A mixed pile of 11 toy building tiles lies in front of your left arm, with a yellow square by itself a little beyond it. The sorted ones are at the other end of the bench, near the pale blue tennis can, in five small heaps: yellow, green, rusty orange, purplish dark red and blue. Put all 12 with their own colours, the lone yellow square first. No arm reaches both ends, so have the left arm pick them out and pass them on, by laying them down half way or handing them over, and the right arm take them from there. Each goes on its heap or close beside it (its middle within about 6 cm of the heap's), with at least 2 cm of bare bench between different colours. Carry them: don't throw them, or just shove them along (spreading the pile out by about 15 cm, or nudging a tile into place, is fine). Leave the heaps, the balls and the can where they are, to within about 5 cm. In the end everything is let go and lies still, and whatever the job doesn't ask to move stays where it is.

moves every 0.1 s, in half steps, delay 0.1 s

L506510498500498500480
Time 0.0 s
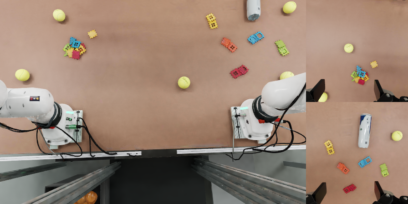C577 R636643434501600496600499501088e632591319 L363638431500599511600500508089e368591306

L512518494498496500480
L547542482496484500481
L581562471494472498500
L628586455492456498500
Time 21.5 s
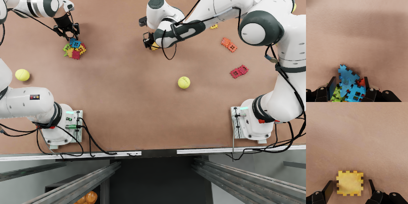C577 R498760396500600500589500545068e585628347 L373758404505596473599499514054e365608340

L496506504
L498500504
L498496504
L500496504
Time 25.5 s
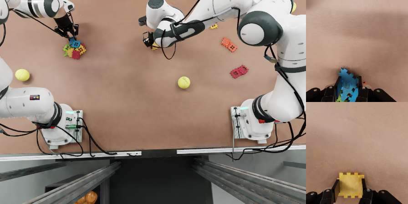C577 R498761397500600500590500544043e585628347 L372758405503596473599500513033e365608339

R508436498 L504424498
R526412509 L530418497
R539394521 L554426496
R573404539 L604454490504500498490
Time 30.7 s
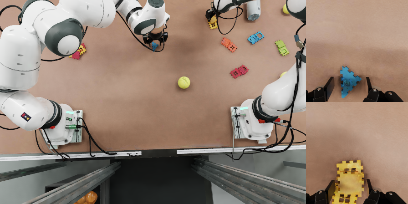C577 R589757442500600500589500547061e624616356 L498758397500600500599500513061e415628339

R496430494 L486418495
R477416481 L452398494
R457412468498502500500 L418390493496502500500
R422436447498506502500 L370416489494504498500
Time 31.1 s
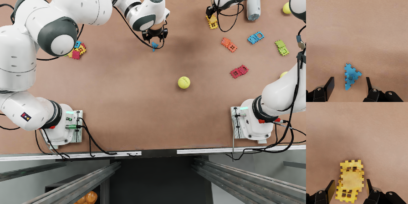C577 R586748442501600501588499547061e623613353 L495746399499600503599501513061e411621336

R393462428496510502500 L332446486492508496500
R369484413496512502500 L311476481490512494500
R355494409496516500500 L307494479490514490500
R351496409496518500500 L311500477490518488500
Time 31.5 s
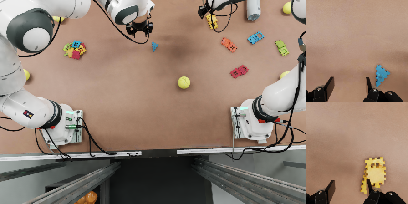C577 R569744433500600501591499542061e618609348 L469740400498600501600502508061e398609331

R353494415496522500500 L317498477493520486500
R357494417498524500500 L321494479495522486500
R361494421498524500500 L322490484495524484500
R359494425498524500500 L324488486497524486500
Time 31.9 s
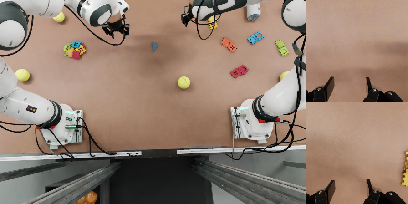C577 R548744421500600501594500533061e610609345 L443741398501600497600499498061e387601327

R354494431498524500500 L326488490497522486500
R352498435496522500500 L328490492499520486500
R348504436496520500500 L330490496499518486500
R348516440496518498500 L330496498500516488500
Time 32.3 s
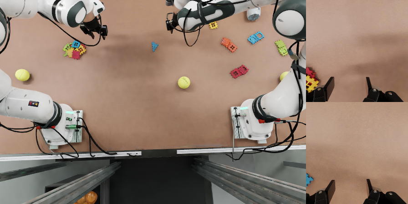C577 R524742407499600501598500521061e601610342 L412741397505600493599494486061e376596321

R348526442496516498500 L328502502502514490500
R368530455496512498500 L350506505502510490500
R387530468498508498500 L372508505502506490500
R424526487 L418504509504504492500
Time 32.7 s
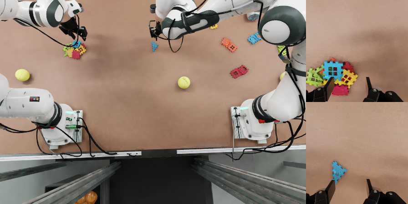C577 R504744396499600500599501514061e592615341 L385742395507599491598492480061e370595318

R454520502 L454502510504502492500
R478514511 L488498512504502494500
R489508516 L504496512504502494500
R493506514 L505494514504500494500
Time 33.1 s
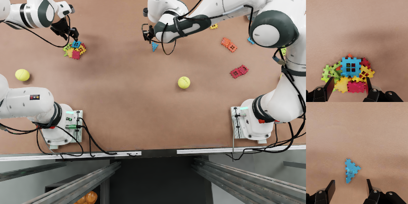C577 R499746395498600500599501513061e589618341 L379743395507599491597491479061e368595318

R494506510 L505494514504500494500
R494506508 L507494514504500494500
R494508508 L507494514504500494500
R494506508 L506496512504500494500
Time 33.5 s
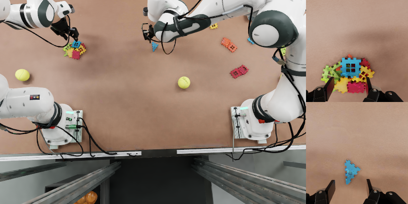C577 R499746395499600500599501513061e588619341 L379743396508599492597491479061e368595318

R494506506 L504496508
R496504502 L502496506
R498502500 L500498504
hold
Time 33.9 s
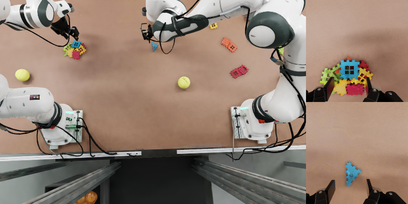C577 R498747396500600500599500513061e587620342 L380742397510599493597489479061e368595318

hold
hold
hold
hold
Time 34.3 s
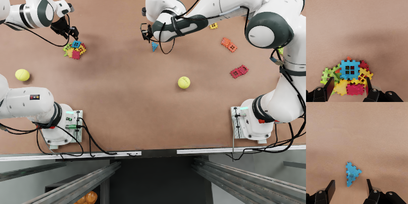C577 R498747396500600500599500513061e587620342 L379742397510599493597489479061e368595318

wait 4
R506506504500504500500 L500510500500500504500
R508516506500506500500 L500518498502498508500
R506532506500506500500 L500536498502498508500
R504548502 L500552496500498510500
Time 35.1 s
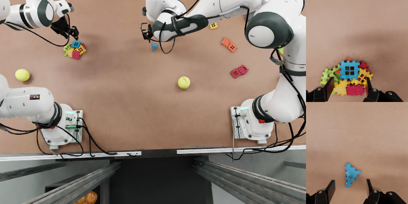C577 R499747397501600500599499511061e587621342 L380742397509599494597490479061e368595319

R500560500 L500566494500498508500
R494566500 L500572494498500508500
R490558502 L500566494498500506500
R486548503 L500558494498500506500
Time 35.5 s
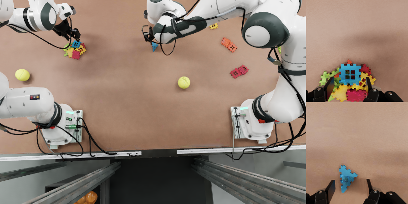C577 R501755397502600499599498510061e586623344 L380749397508599494597491479061e368597323

R486534505 L498544498498500506500
R484524505 L498534500500500506500
R484518507 L498526502500500506500
R484516507 L498524502500498506500
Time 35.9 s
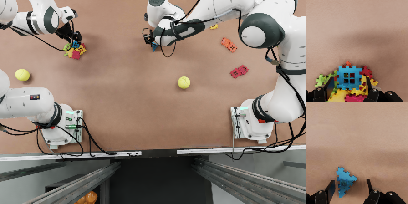C577 R501758396502600499599498511061e585625344 L380753396509599494597490479061e367598326

R484516507 L496524502500500506500
R484518507 L496524500498500506500
R484516507 L496524500498500506500
R484516507 L496522500498500506500
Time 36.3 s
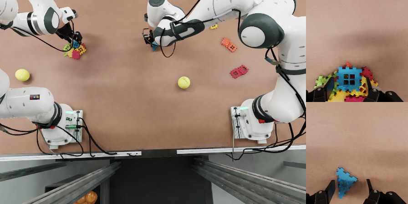C577 R501759396502600499599498511061e584626345 L380753396509599494597490479061e367599326

R484514507 L496520502500500506500
R484512507 L496518502500500506500
R488510506 L496518502500500506500
R492508504 L498518502
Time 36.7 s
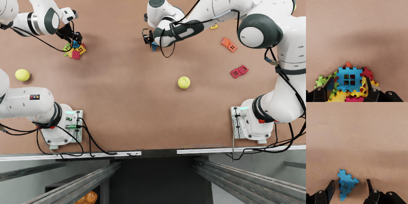C577 R499760397501600500599499510061e584627345 L380754396507600494597492479061e367599327

R496504502 L500514502
L502508504
L500502504
L498496502
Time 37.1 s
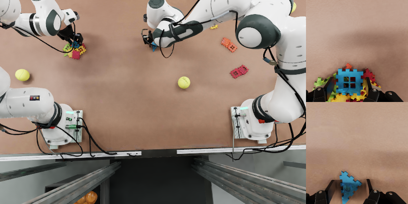C577 R499761397500600500599500510061e583628345 L380757397506600494598493479061e368600329

L498494500
L498496498
L500496498
L500496496
L500496496
L500496496
L500496496
L500496496
R502498498500500500460 L500496496500500500460
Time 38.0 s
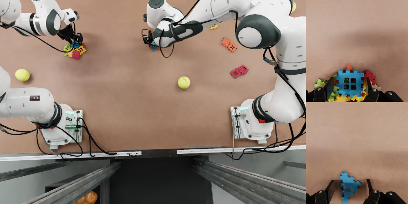C577 R499761397500600500599500510061e583628345 L380757397506600494598493480061e368600329

R502498498500500500460 L500496496500500500460
R502498498500500500460 L500496496500500500460
R504498498500500500460 L500496496500500500460
R506496496498500498467 L500496496500500500460
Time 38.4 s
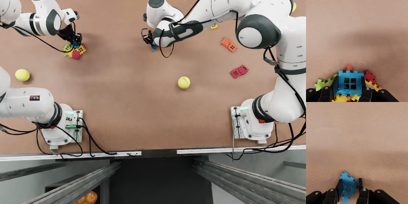C577 R498760398500600500599500510033e583627345 L380756397506600494598493480044e368600329

R506498496498500498467 L500496496500500500460
R506498496498500498467 L500496496
R506498496 L500498496
R506498496 L500500494
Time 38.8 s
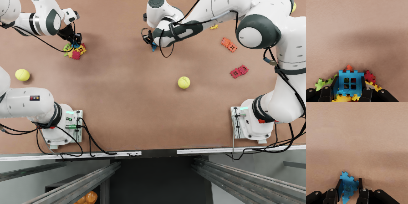C577 R498760398500600500599500510033e583627345 L380756397506600494598493480044e368600329

R506498496 L500500496
R506498496
R506498496
R504496498
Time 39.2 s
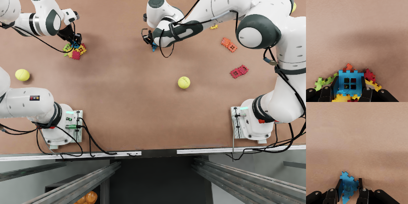C577 R499760397500600500599500510033e583627345 L380756397506600494598493479044e368600329

R502496498
R502496498
hold
hold
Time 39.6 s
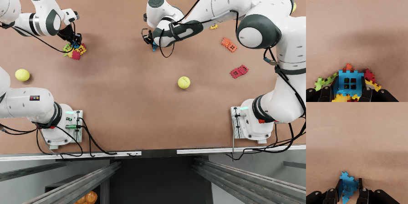C577 R499760397501600500599499510033e584627345 L380756397506600494598493479044e368600329

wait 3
R500492498 L498494500
R500484498 L498488500
R508450498 L502464500
R514422499 L504444500
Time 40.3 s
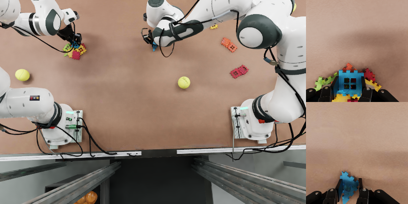C577 R499758398501600500599499510033e585625344 L380755396506600494598493479044e368599327

R550412500 L522436501
R584414499 L540436501
R632444501 L576456499
R666470502 L606476498
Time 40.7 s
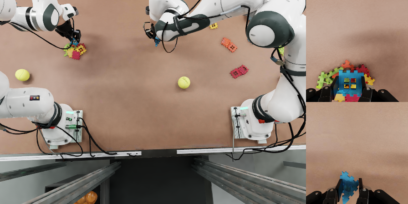C577 R507746400502600501600498509033e591617341 L383746397505600494598494479044e369596322

R684488505498496504490 L636494497
R686498505498496508490 L654502498500500500490
R684498503500496508490 L662506504
R680496503500496508490 L664506512502500502490
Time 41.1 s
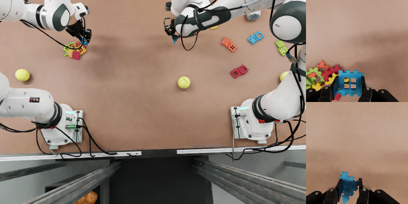C577 R536746403503600499600497509033e603607338 L403743395505600495598494480044e374596320

R678492504502496508490 L664512516
R676490508502496506490 L663518520502500502490
R676490512504496506490 L665522520
R676490516504494506490 L667526520500500502490
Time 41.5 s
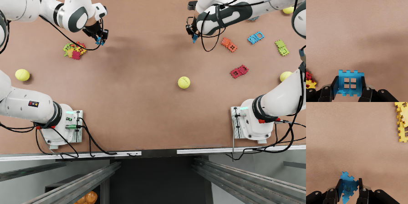C577 R564746404503600498599497510033e614600334 L426742394503600497598496480044e380597321

R673490518504494506490 L669526520500502502490
R673490520506494506490 L669526520
R673490522506496506490 L671526520500502502490
R671490522506496506490 L671528520
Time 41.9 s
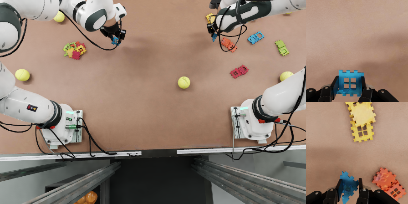C577 R593746407503600497599498511033e622597331 L449741394502600499598498480044e388601326

R671490524506496506490 L671528520500500504490
R671490526506496504490 L673530520
R673490528508496504490 L671532520
R673492530508496504490 L671536522500500502490
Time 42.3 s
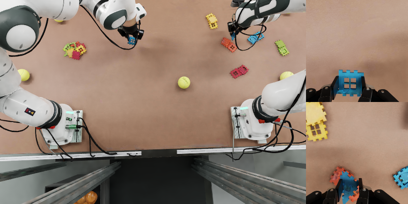C577 R621745409502600497599499512033e630595329 L472741394501600499598499480044e398608330

R669494530508496504490 L655550522
R667496532506496504490 L639564521
R637512533506496502490 L605582522
R611528538506496502490 L579592521
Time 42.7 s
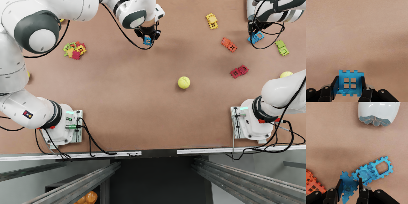C577 R647745409501600497599499512033e636595329 L492743394501600500598499480044e407616335

R567548538506496502490 L549592520
R535564539506496502490 L531588517
R515566537504496502490 L521574515
R505560536504496502490 L520562513
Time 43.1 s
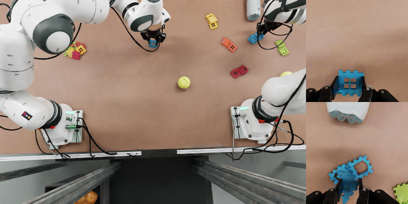C577 R655750410501600498599499512033e639597333 L496752395500600498598499481044e412624338

R505544536504496502490 L520548511
R505530536506496502490 L522540509
R505518534506496502490 L522536509
R505510534506496502490 L522534509
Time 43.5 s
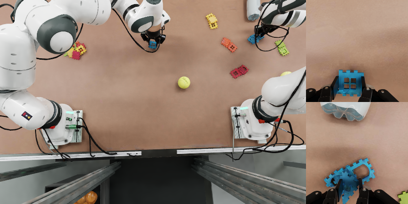C577 R655755410501600497599500512033e640600337 L496754396500600498598500481044e413626339

R505508532506496500490 L520534509
R505508532506498500490 L520534509
R505508530506498500490 L518532507
R503510526 L514524505
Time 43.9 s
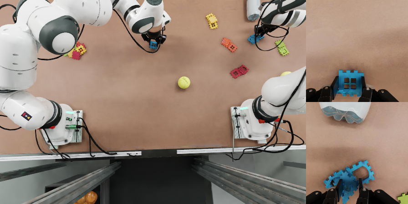C577 R655755412501600499599500513033e640600338 L497757396500600499598500480044e414627339

R501510518 L508512504
R502508510 L502500504
R500504504 L498492504
L496490502
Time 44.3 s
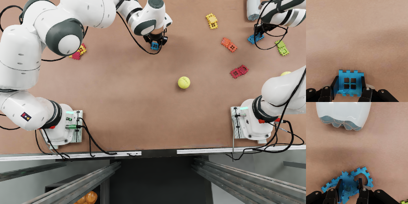C577 R656756414500600500599500513033e641602340 L499760397500600500598499480044e416630340

R498496498 L494492498
R498494498 L492494496
R498494496 L492494494
R498494496 L492494494
R498494496 L492494494
R498494496 L492496494
R498494496 L492496494
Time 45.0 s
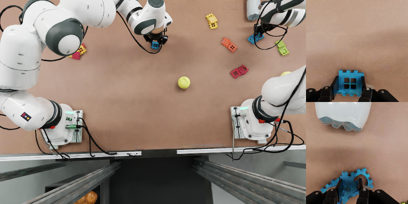C577 R656756415500600500599500513033e641602340 L499759398501600500598499480044e416630340

R500494496 L492498494
R500494496 L492498494
R500496496 L494500496
R500498494 L496500498
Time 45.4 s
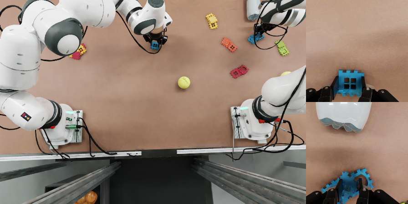C577 R656756415500600500599500513033e641602340 L498759397500600500598500480044e416629339

R498500494
R498500494
R498500494
R498500496
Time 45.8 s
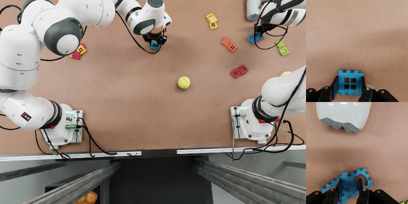C577 R656756414500600500599500513033e640602340 L498759397500600500598500480044e415629339

hold
hold
hold
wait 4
R500500500500500500536 L502500500500500500517
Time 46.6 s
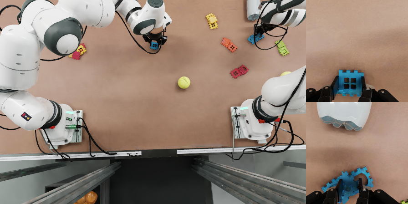C577 R656756414500600500599500513033e640601340 L498759397500600499598500480044e415629339

R500500500500500500536 L502500500500502500517
R500500500500500500536 L502500500500502500517
R500500500500500500528 L502500500500500500511
R500490500500500500516 L500496502
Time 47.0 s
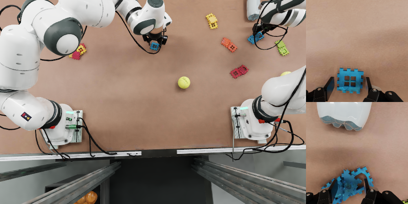C577 R656756414500600500599500513059e640601340 L498759396500600499598500480061e415629339

R500482500 L500492502
R494452498 L500472502
R490424496 L500450502
R456420490 L486426499500502502500
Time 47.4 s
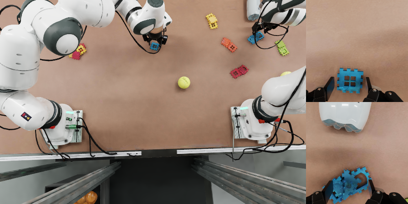C577 R655752415500600500599500514068e639599337 L498757397500600500598499480061e414627339

R426426485 L474408497
R379452478500504500500 L444414492500506502500
R345478472 L416426487500510502500
R325494472498506500500 L383454480500514504500
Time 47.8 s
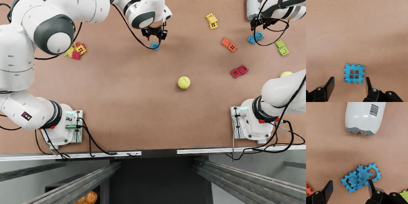C577 R645743414500600501599500513068e636595330 L496746398499600501598501479061e411622337

R321502471498508500500 L361474475500516506500
R323502476500510500500 L351488473502522504500
R327500480500512498500 L349494474504526504500
R329498482502514498500 L349496476508528504500
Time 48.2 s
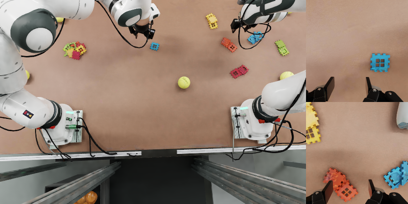C577 R613743409499600499600501508068e628594326 L474742396495600501595505469061e401611332

R330498484502516498500 L349494476508530506500
R328498490502516496500 L351492479510532506500
R326498496502518496500 L351488481510534506500
R324502502500518496500 L351488483510534506500
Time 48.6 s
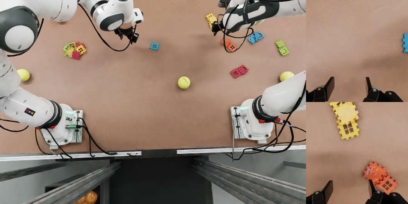C577 R586741403499600500600501499068e622594326 L452743394491600504589510455061e393603327

R320510501498518498500 L350486485510534506500
R318516505498518498500 L350486487510534506500
R316520507498516498500 L352486487510532506500
R314522507498516496500 L352486487508532506500
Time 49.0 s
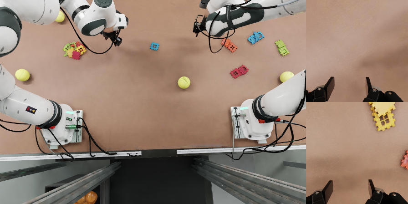C577 R559740399498600501599502490068e614597327 L430743392487599509579516441061e385598320

R312524507498514496500 L354486487508532504500
R310524507498514496500 L356490487508530504500
R310524509498512496500 L356494489510526502500
R310530509500510496500 L364496489508522502500
